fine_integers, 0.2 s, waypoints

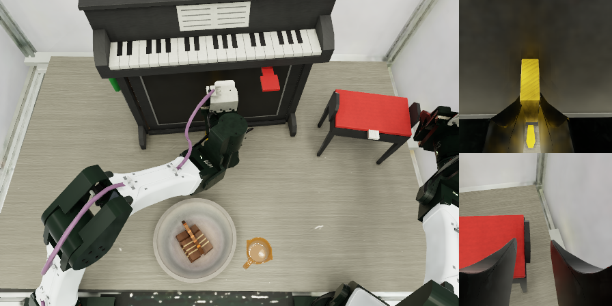R 380 -491 246, 97 -20 -13, -20 -98 4, 40. L 475 -28 148, 99 10 -12, 10 -99 0, 14. Camera 12 -44 826, 43 -2 -90, 0 -100 2
37956,-49089,24628,22377,-1813,19550,3973,47493,-2768,14782,-23036,-1221,-20329,1403

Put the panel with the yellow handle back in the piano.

37956,-49089,24628,22377,-1813,19550,3968,46461,-2625,14447,-23078,-1157,-20341,0
